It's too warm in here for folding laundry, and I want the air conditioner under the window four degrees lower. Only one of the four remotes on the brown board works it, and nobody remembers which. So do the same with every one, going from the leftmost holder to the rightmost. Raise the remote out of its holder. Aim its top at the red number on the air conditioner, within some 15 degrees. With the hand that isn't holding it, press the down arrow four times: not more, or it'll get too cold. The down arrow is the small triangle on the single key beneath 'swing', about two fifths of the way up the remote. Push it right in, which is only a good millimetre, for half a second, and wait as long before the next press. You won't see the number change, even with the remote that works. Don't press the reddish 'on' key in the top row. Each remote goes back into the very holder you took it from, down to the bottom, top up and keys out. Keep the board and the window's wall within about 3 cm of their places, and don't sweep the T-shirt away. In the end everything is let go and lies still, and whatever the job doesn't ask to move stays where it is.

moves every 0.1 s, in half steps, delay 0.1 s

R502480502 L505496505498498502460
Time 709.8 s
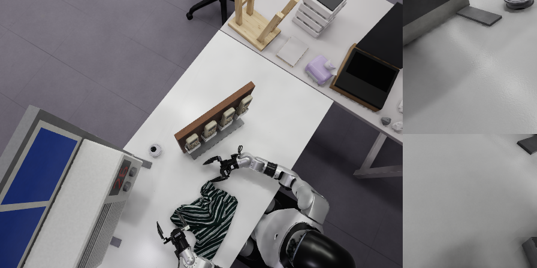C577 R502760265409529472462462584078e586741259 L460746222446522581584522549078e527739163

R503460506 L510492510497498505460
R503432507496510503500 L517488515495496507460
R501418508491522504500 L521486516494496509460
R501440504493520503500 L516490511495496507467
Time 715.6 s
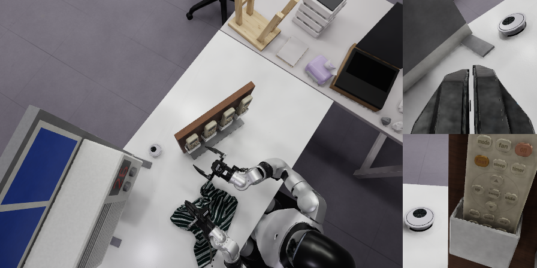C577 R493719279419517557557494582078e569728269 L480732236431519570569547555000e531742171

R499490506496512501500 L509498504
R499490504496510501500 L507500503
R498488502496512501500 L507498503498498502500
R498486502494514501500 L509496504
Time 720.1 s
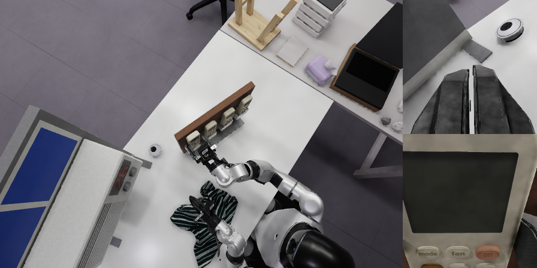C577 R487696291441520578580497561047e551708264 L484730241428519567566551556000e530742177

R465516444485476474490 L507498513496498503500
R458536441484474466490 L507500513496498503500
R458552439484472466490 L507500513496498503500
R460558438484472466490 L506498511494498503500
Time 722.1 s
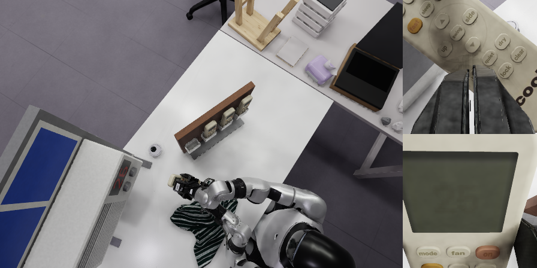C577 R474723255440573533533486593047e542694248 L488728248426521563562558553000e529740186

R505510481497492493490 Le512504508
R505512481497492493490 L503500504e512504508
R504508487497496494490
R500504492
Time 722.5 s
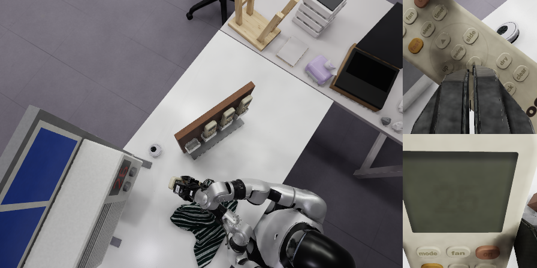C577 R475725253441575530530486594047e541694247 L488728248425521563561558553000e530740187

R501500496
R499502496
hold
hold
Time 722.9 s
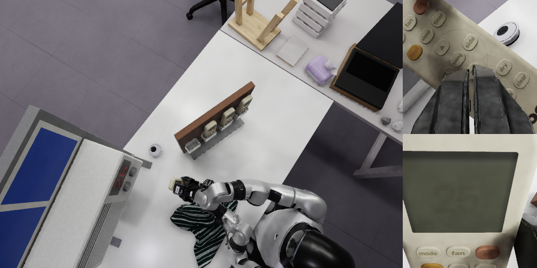C577 R475725252442576529529486595047e541693247 L488728248425521563561558553000e530740187

hold
hold
hold
L493496505502502502500
L488494510507504503500
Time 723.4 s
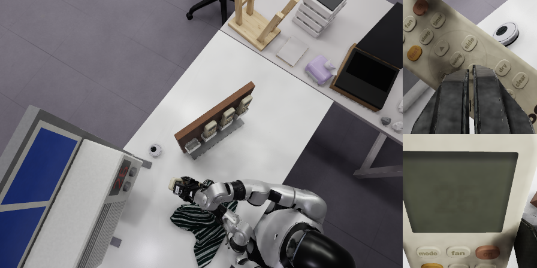C577 R475725252442576529529486595047e541693246 L489728248426521564562558553000e530740187

L485498509506502501500
L491506504502500498500
L494508501
L496508501
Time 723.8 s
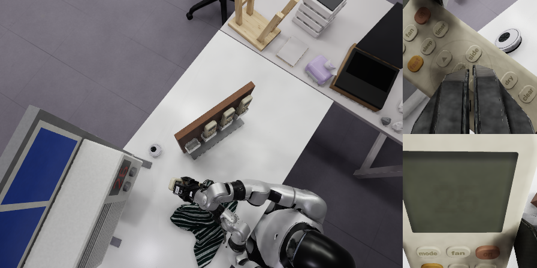C577 R475725252442576529529486595047e541693246 L487728249426519564561558554000e530740186

L496508501498498498500
L496508499
L496512499495498497500
L496514499495498497500
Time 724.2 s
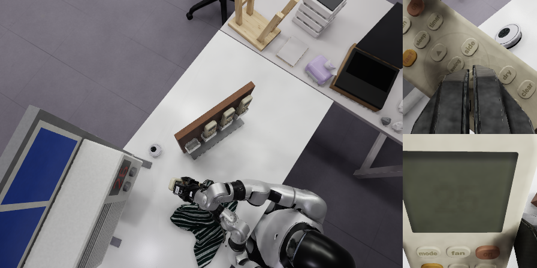C577 R475725252442576529529486595047e541693246 L486729249425520563561558554000e530741186

L494516499493498497500
L496512501
L498510500
L498508500
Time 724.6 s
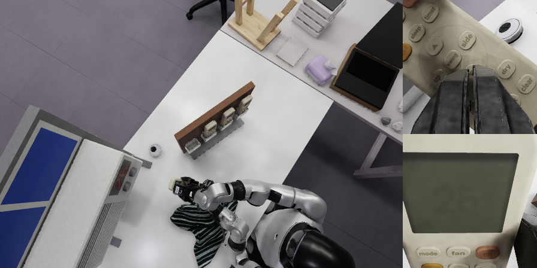C577 R475725252442576529529487595047e541693246 L485730249425521562561559553000e530740186

L500508498
L500508498
L502494502502502500500
L507482503508504500500
L507484503506504501500
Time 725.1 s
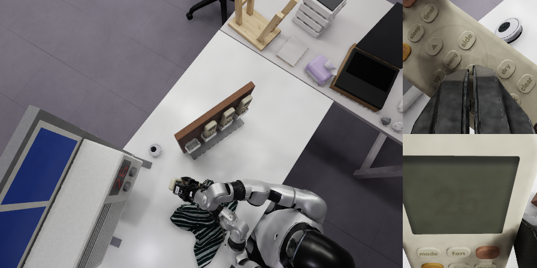C577 R475725252442576529529486595047e541693246 L486730250425521563561559553000e530740186

L502486502506502501500
L498496500502500500500
L496500501
L496506501498500498500
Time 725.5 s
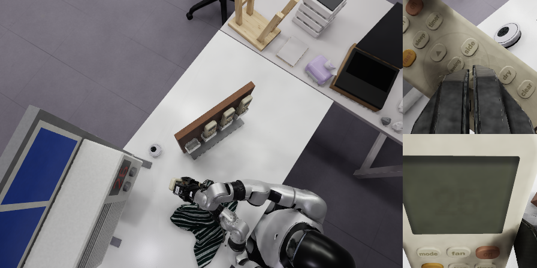C577 R475725252442576529529486595047e541693246 L486730250425520563561558553000e530740186

L496508501496498499500
L496508499
L496508499
L498506500
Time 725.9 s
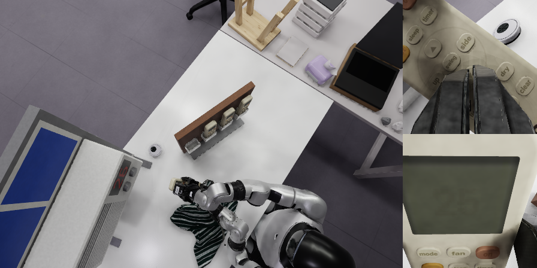C577 R475725252442576529529486595047e541693246 L485731250425521563561559553000e530740186

L498506500
L498506498
L500504498
L504494499502502500500
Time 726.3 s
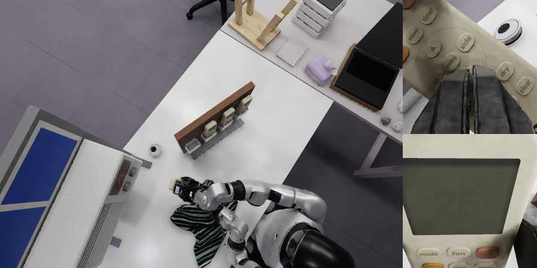C577 R475725252442576529529486595047e541693246 L485731250425521563561559553000e530740186

L506482501506502501500
L506482501506502501500
L504486501
L500494502
L498498502500500500500
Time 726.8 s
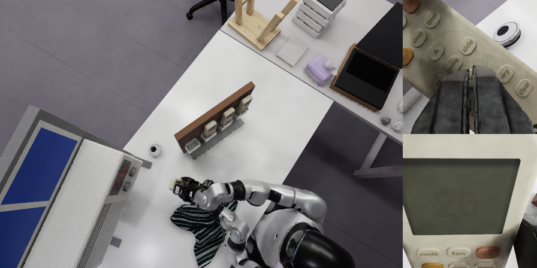C577 R475725252442576529529486595047e541693246 L486730250425521563561558553000e530740186

L496500503
L496504501498498500500e507502505
L496504501
L496502499498498500500
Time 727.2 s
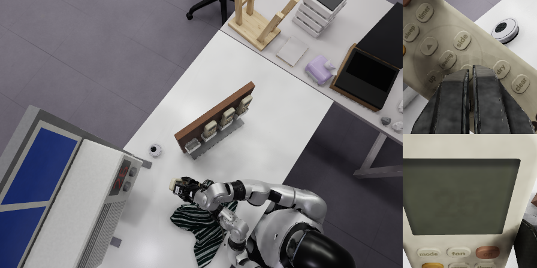C577 R475725252442576529529486595047e541693246 L486731250425522563562558553000e531741186

L496500499
L496500499
L496498499
L498498498
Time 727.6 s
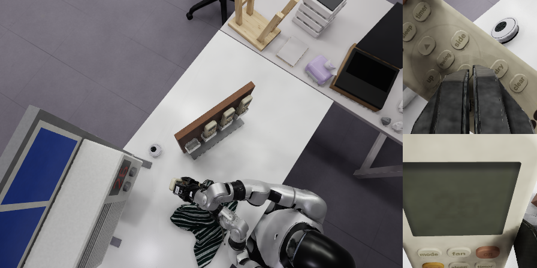C577 R475725252442576529529486595047e541693246 L486732250425522563562559553000e531741187

L502486498505500503500
L506476499509502504500
L506476501509502504500
L502480502505502503500
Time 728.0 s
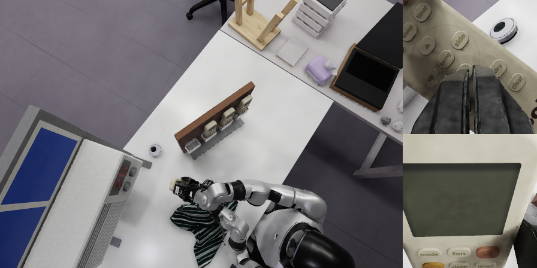C577 R475725252442576529529487595046e541693246 L486731250426522563562558553000e531741187

L498492502
L498496500500500502500
L496500501498498502500
L496504501
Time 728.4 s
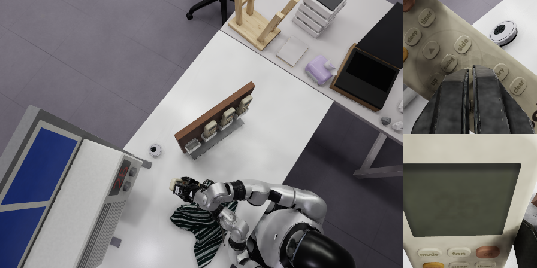C577 R475725252442576529529487595046e541693246 L486731250426522564562558553000e531741187

L496504501498498502500
L496500501
hold
hold
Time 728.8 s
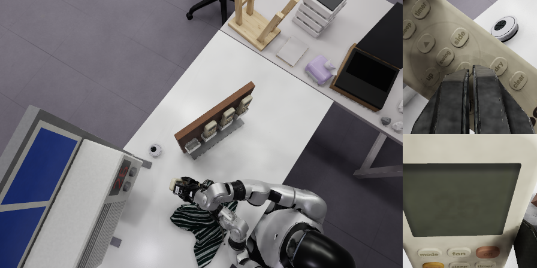C577 R475725252442576529529486595046e541693246 L485732250426523563562558552000e531741187

hold
hold
L504482501505502503500
L511468502509504504500
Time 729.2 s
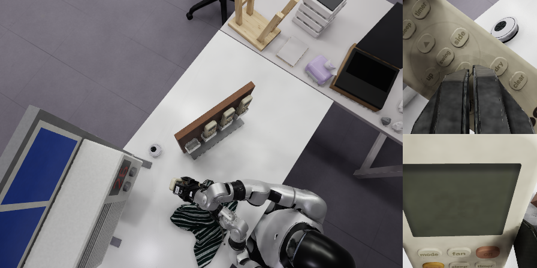C577 R475725252442576529529486595046e541693246 L485732250426522563562558553000e532741187

L511470502509504504500
L507478503507504503500
L505488503
L503490504
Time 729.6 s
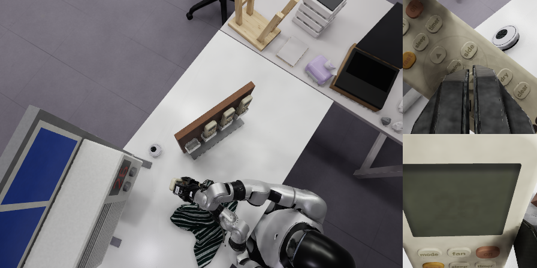C577 R475725252442576529529486595046e541693246 L486729250426520564562557554000e531741187

L502490502
L502490502
L502490502
L500494502
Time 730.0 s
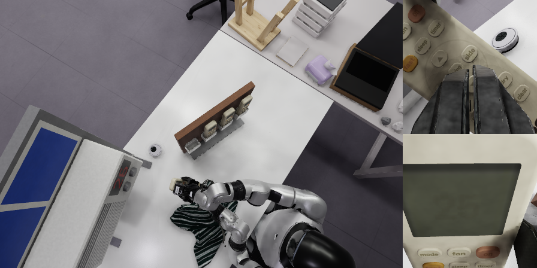C577 R475725252442576529529486595046e541693246 L487728250426519565562557554000e531741187

hold
hold
hold
R499486514503506507490 L505492495498502502500
R498470531505512513490 L510486488496504503500
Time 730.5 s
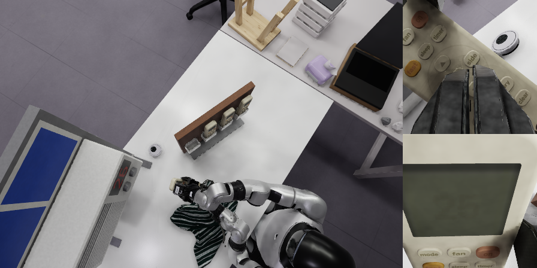C577 R475725252442576529529486595046e541694247 L487728250427519565562557554000e531741187

R503454546506518521490 L509486484494506503500
R510444555507522525490 L507490484496504501500
R509458537504516520490 L504496491
R513454534504516520490 L502500489
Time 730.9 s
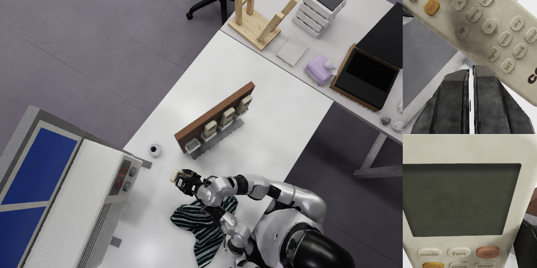C577 R476717261437566540542485590046e543697252 L488725248428519566562559551000e529740185

R518452543506518521490 L502504489
R519458545506518519490 L502504489
R519454547506520521490 L500508488
R522452551506522523490 L499510486498498498500
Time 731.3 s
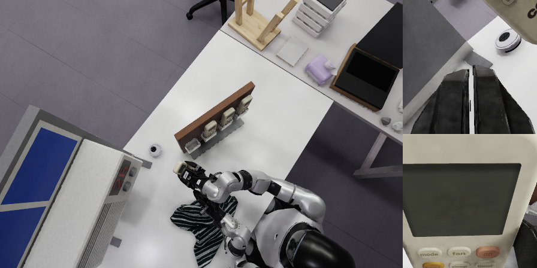C577 R478710267434558548551486585046e544699255 L488726246428519567563559551000e529740184

R519458549504522522490 L498508488
R520458553506522521490 L497508486
R520458561506526523490 L495512485500496498500e519512490
R519468557508524519490 L495510487e519512494
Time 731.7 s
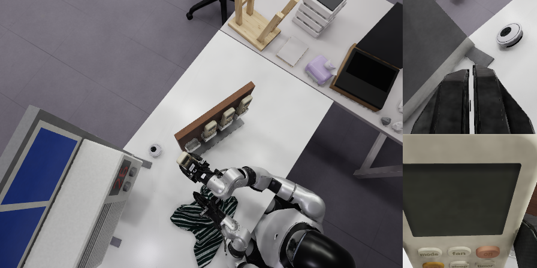C577 R481702276434547558562491578046e546701258 L488727244428520566562559551000e529741182

R520474553506526519490 L493504485
R523478557508528521490 L491508483500498498500
R532484559508532521490 L493510483
R534492549508530519490 L493508483500496498500
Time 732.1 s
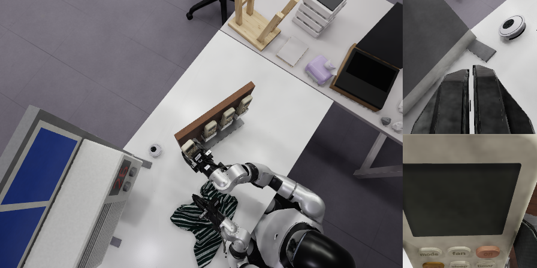C577 R484698285439537570574496567046e548702261 L487728242426520565562559552000e531742181

R513502538504520511490 L495508487
R495508538503512506490 L496506489
R489524530 L496506491
R494534522 L499504496
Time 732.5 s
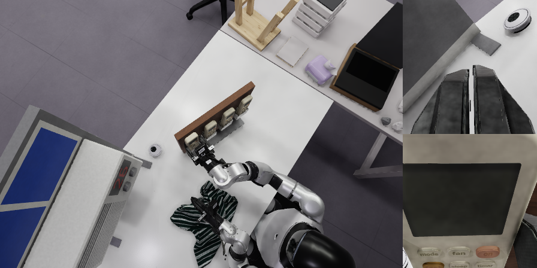C577 R485698291444531577581499559046e549705262 L485729239425521563561559553000e532742179

R500542510e505538495 L502504500
R501546508e505542495 L502504500
R503542504 L502504500
R503536506 L500506500e511504504
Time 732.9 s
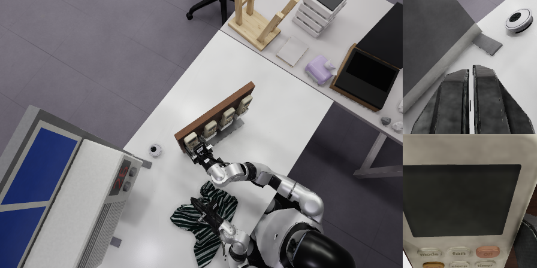C577 R485706293445532577581498559047e550710262 L485729239425520563561559553000e532743179

R500528500 L500506500e511504506
R500522500 L495500497
R500516500
R500514502
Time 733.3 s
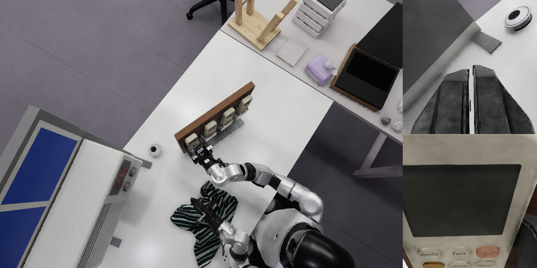C577 R485711293445531577581499558047e551714262 L485729239426521563561559553000e533743179

R500516502
R500520500
R500520500
R500514500
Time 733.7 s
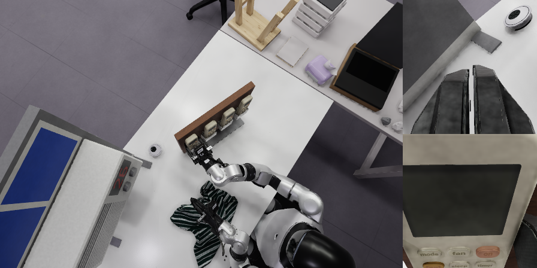C577 R485714293445531577581499558047e552715262 L485729239426521563561559553000e533743179

R502506502
hold
hold
R502504502
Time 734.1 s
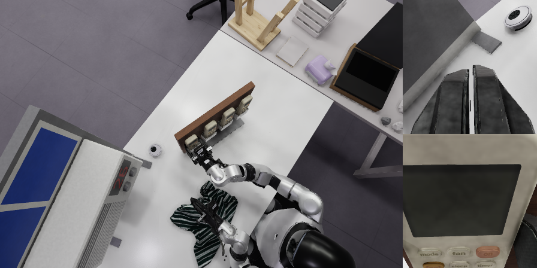C577 R485714293445531577581499559047e552716262 L485729239426521563561559553000e533743179

R502504502
hold
hold
hold
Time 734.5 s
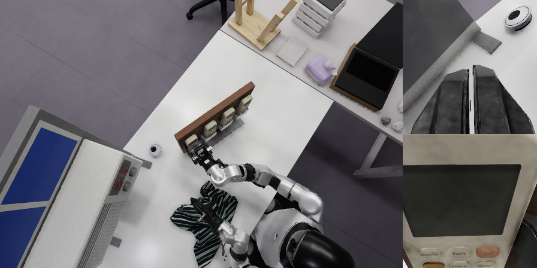C577 R485715293445531577581499558047e552716262 L485729239426521563561559553000e533743179

R500502500500500500523
R500502500500500500523
R500500500500500500520
hold
